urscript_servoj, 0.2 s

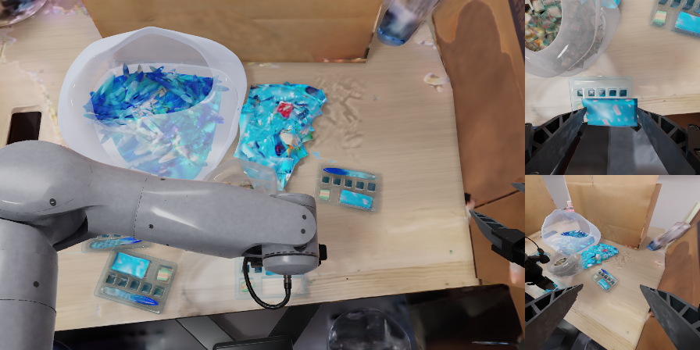R joints 13 57 -8 -129 53 31 50, 251 -394 330, 74 31 -59, 40 -92 2, 82. L joints 12 -83 17 -106 -163 -8 76, 234 -88 102, 5 -1 -100, -8 -100 1, 72. Camera 94 -31 848, 41 -4 -91, -10 -99 0
servoj([0.2321, 0.9894, -0.1436, -2.2506, 0.9252, 0.5477, 0.8787]) # right
rq_move(1) # right
servoj([0.2033, -1.4527, 0.2937, -1.8513, -2.8395, -0.1412, 1.3196]) # left
rq_move(31) # left

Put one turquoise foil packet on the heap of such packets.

servoj([0.1392, -1.4366, 0.2410, -1.8688, -2.8696, -0.1057, 1.3590]) # left
rq_move(45) # left
